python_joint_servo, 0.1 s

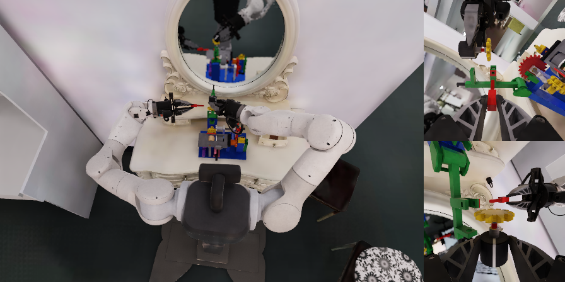R joints 54 -64 -65 -116 -28 19 -17, 486 35 333, 56 77 -32, -66 64 39, 35. L joints 34 -29 -30 -78 -27 -52 -41, 500 148 268, 24 -96 -12, -52 -2 -86, 11. Camera -199 12 1242, 47 2 -88, 6 -100 1
right.servo_j([0.936, -1.118, -1.141, -2.019, -0.497, 0.336, -0.289])
right.gripper.move(0.035)
left.servo_j([0.600, -0.504, -0.517, -1.355, -0.480, -0.907, -0.720])
left.gripper.move(0.011)

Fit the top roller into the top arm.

right.servo_j([0.918, -1.122, -1.144, -2.018, -0.503, 0.352, -0.289])
right.gripper.move(0.000)
left.gripper.move(0.000)
